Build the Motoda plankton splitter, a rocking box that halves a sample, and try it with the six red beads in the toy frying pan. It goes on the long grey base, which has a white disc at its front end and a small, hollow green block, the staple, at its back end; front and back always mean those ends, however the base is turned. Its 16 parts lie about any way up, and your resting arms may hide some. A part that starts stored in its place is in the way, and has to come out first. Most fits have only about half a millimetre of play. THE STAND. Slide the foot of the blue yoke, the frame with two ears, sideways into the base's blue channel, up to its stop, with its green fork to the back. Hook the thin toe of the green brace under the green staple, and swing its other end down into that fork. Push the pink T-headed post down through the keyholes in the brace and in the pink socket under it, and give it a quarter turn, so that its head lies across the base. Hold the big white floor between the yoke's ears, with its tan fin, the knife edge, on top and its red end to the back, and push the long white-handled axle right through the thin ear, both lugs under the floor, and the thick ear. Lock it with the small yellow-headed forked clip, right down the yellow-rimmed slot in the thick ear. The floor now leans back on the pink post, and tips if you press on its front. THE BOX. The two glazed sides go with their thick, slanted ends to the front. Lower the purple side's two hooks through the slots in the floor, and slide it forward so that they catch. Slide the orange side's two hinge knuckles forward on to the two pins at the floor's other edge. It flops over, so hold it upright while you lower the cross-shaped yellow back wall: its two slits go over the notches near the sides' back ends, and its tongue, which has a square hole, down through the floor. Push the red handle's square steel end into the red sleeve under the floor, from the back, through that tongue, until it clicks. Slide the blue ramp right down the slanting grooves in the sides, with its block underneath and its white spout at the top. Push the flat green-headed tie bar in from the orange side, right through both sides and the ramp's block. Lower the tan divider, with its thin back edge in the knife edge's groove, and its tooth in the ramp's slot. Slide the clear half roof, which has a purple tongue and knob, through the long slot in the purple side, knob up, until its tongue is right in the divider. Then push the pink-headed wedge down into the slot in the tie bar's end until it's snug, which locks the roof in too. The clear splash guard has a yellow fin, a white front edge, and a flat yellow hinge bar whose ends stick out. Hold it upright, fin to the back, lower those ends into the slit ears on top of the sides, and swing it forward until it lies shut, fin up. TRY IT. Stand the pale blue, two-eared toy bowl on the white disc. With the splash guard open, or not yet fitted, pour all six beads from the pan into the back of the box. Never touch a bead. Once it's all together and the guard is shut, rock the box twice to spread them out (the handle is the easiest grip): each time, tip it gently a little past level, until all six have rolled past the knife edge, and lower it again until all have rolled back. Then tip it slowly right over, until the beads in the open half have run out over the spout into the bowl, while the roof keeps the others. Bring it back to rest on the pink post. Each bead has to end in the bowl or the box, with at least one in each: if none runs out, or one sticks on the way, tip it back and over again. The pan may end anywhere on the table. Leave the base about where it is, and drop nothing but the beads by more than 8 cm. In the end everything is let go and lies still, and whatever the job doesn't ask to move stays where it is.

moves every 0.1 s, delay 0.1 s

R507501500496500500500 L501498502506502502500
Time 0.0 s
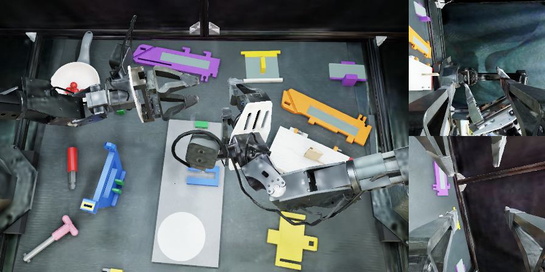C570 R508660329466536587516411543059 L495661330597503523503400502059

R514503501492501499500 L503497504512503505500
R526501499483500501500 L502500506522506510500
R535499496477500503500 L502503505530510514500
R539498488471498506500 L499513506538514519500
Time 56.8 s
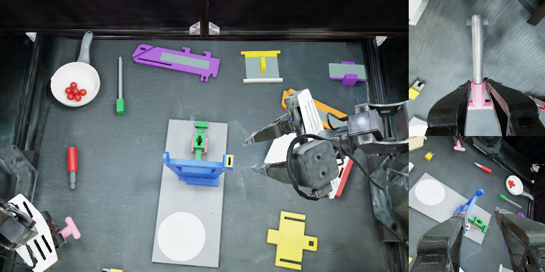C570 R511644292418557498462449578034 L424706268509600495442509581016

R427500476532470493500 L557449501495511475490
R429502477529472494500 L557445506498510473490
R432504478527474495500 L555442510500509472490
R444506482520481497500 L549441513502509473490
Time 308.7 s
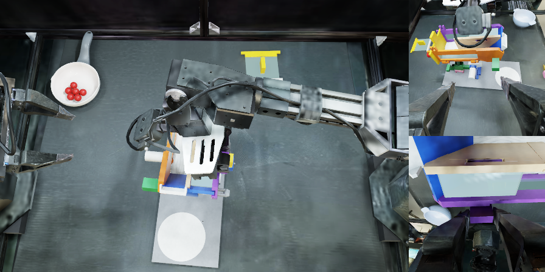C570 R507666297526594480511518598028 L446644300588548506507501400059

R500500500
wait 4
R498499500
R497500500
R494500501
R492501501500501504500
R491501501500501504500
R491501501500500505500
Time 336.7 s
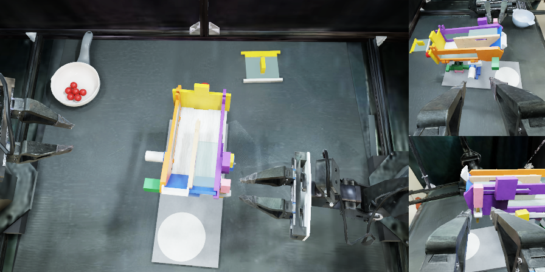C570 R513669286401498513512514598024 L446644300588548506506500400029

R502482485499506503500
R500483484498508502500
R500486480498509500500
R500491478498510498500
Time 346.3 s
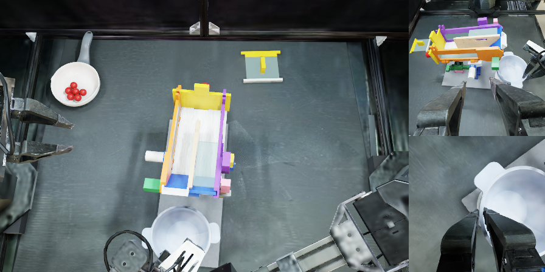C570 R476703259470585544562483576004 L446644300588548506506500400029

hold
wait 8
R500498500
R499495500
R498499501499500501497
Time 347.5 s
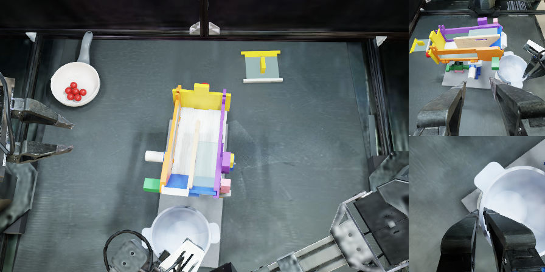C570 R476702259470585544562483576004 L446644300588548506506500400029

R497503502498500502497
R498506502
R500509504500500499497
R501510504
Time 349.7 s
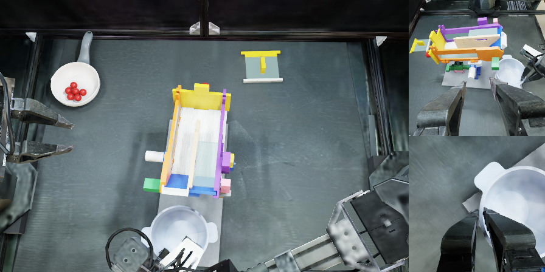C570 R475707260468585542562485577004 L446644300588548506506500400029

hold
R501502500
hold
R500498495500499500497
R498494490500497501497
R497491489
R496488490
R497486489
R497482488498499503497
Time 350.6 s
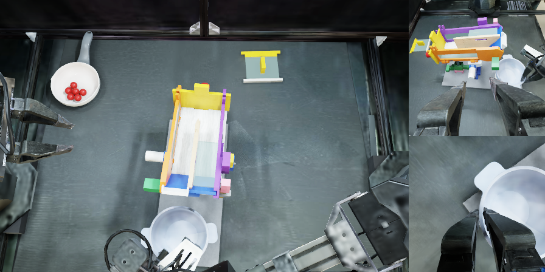C570 R475707260469585543562484577004 L446644300588548506506500400029

R497478489498498504497
R497474490498498504497
R498478491498498504497
R500483491499498503497
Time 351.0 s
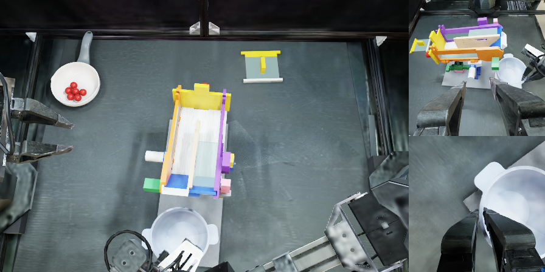C570 R475706259470586542562484577004 L446644300588548506506500400029

R502478488498497505497
R504472486497496506497
R500475492497498506497
R496480502499500505497
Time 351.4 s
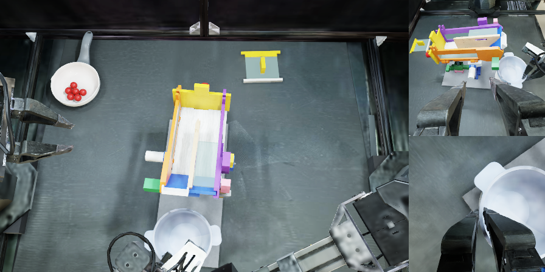C570 R477705258470586541561484578004 L446644300588548506506500400029

R495487506499500504497
R494490506500500504497
R495488504499500504497
R495486501499500504497
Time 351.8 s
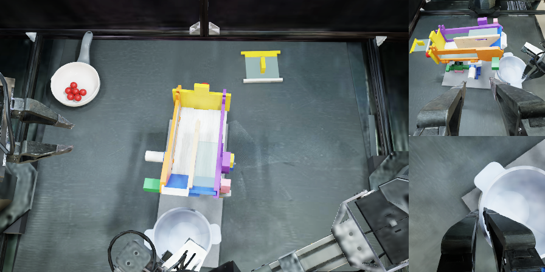C570 R476706259469585541561485577004 L446644300588548506506500400029

R497486499499500504497
R497486499499500504497
R496485498499500504497
R497486498499499503497
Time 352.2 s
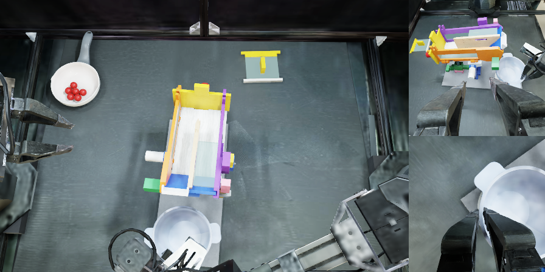C570 R476706259469585542562485577004 L446644300588548506506500400029

R497486498499499503497
R497488499
R499493500
R500497499
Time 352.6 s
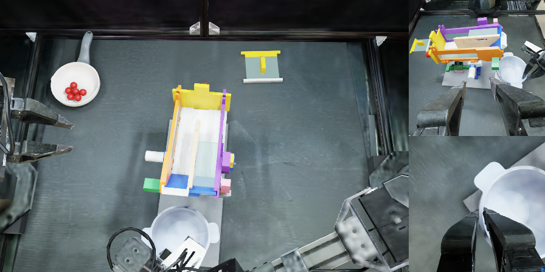C570 R475703259466585541562487577004 L446644300588548506506500400029

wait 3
R499496500
R499493500500500501497
R498496502499500502497
R498502503498500503497
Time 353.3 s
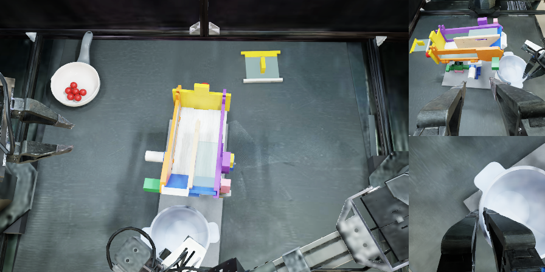C570 R475702259466585541562488578004 L446644300588548506506500400029

R499507502
R500509503500500500497
R500509503
R500511502
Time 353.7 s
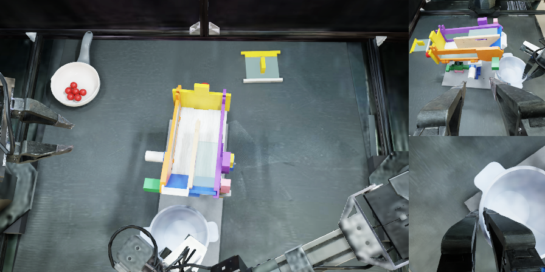C570 R475703259463584539561490578004 L446644300588548506506500400029

R500514503
R501516502
R501515502
R501514502
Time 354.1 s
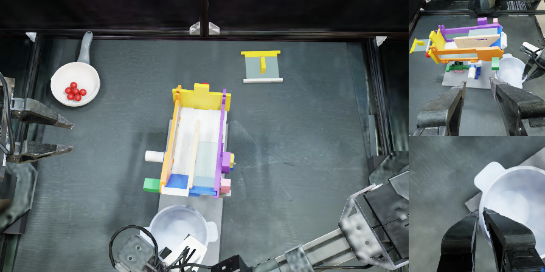C570 R475704259462584539561491579004 L446644300588548506506500400029

R502513502
R502513502
R502513502
R502511502
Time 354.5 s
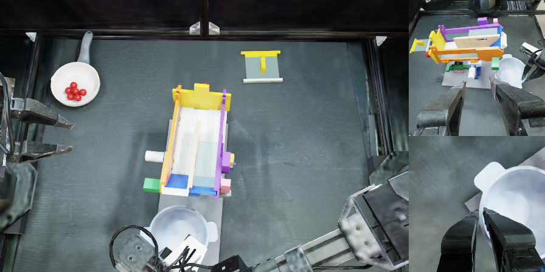C570 R475705260463584539561491578004 L446644300588548506506500400029

R501508501
R500504501
hold
hold
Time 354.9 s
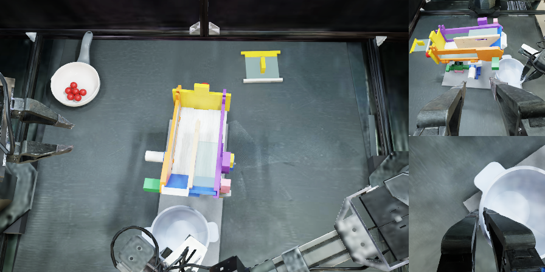C570 R475706260464584540562490578004 L446644300588548506506500400029

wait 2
R500501500499500500518 L498504507499496501500
R500501500499500500518 L496508514498493502500
R502498495499499499513 L490519528496486505500
R504493489499498499500 L485528540494480508500
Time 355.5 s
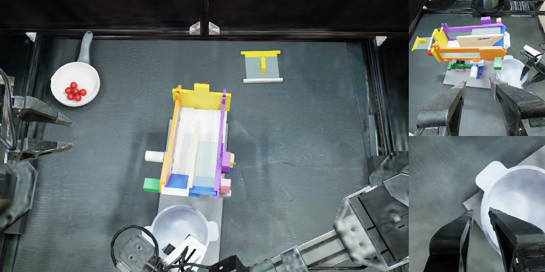C570 R475707260464585539562490578019 L445645303587549509511499401029

R507486487 L481536551491473509508
R508478485 L478541556489470510508
R502474484498497503500 L477545561490468511505
R496471484497497505500 L475546562490468512500
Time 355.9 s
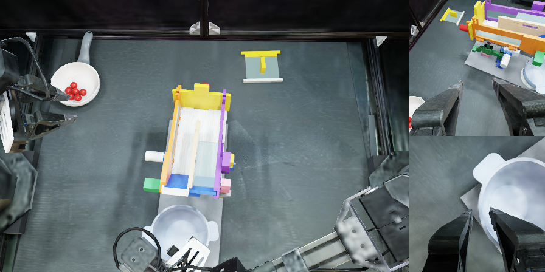C570 R477707259467586540562488578020 L440656321575559529542492409036

R499464484498498505500 L475546562491469512500
R504457482498498504500 L475546561491469511500
R502456479497497506500 L476545560491470510500
R497460479497496508500 L477545559491471510500
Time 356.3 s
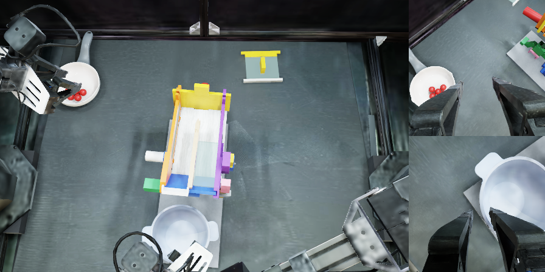C570 R478701256466585539562489578020 L432672342551573546574490433037

R486466479495492514500 L478544559492472510500
R478467477494487519500 L480540560494474509500
R473466485494483523500 L482538556495477508500
R472465494496481524500 L484535552496480507500
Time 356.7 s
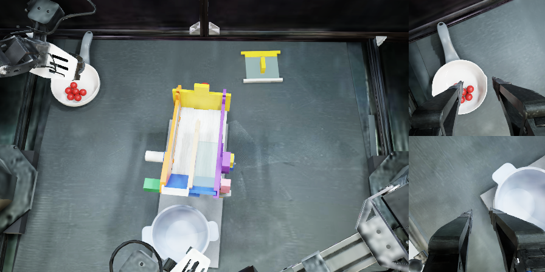C570 R473695251451581532555501584020 L425689363524583550593495464037

R478463500497479523500 L489530542497485505500
R486463504499479520500 L492526535498489504500
R498458505500475520500 L496518526500494502500
R507451503500472521500 L498512520502497501500
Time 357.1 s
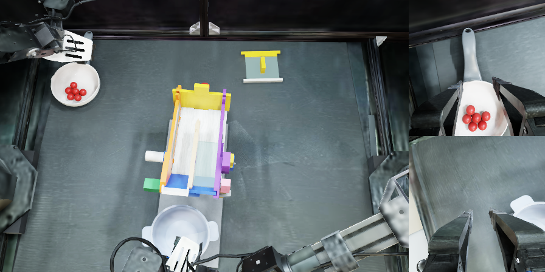C570 R466688251427567514530513594020 L422702376509587548598500482037

R521440500499468521500 L499504512
R532434498499467520500 L499498507
R547430497499467517500 L498494505
R551432496499471515500 L498494503
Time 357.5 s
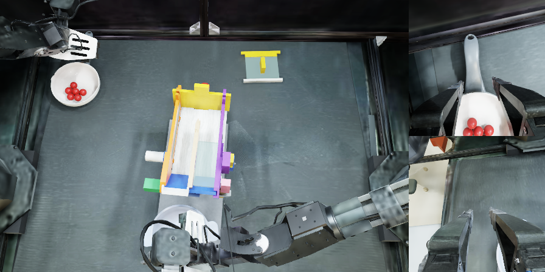C570 R473670251414548483491517598020 L422705379507587549598501482037

R542451496499479509500 L498494503
R547460503503482505500 L498494503
R556460509505482503500 L498494503
R564461522507487501500 L499495502
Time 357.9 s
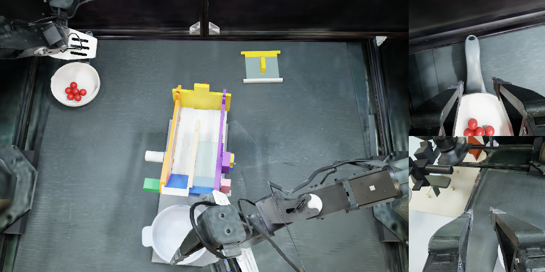C570 R488652251417539460464517592020 L421705380507587549599501483037

R566469532508493498500 L500495501
R562480543510502495500 L500497501
R558489551510509493500
R553497558510516493500
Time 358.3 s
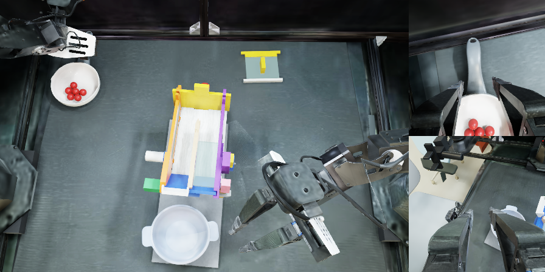C570 R511641263421545459459512591020 L421704380508586550599501483037

R549501562509521494500
R545505561507524497500
R541508559506526499500
R534510550504523501500
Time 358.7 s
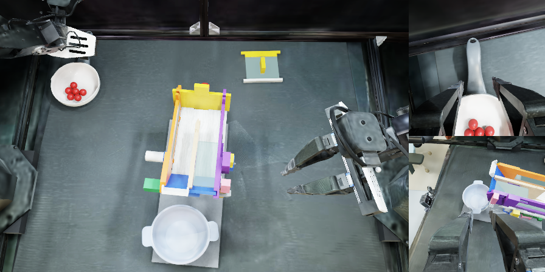C570 R529640284416552485485505599020 L421704380508586550599501483037

R529511542504520503500
R519510528503513504500
R512509517502508504500
R504506508501504502500
